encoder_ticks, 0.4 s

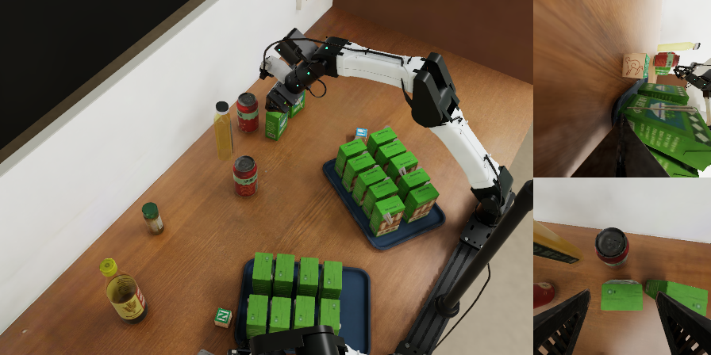R joints 3 137 127 -46 -2 -3, 601 -204 138, 55 5 -84, 12 -99 2, 83. L joints 44 128 64 -50 60 28, 301 339 19, 46 -76 -46, 23 -40 89, 0. Camera 78 580 1101, 33 -47 -82, -82 -58 0
2083,3603,3497,1525,2028,2015,83,2546,3501,2772,1485,2728,2365,0

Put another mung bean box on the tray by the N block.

2081,3595,3489,1531,2015,2008,84,2546,3508,2761,1503,2665,2361,0
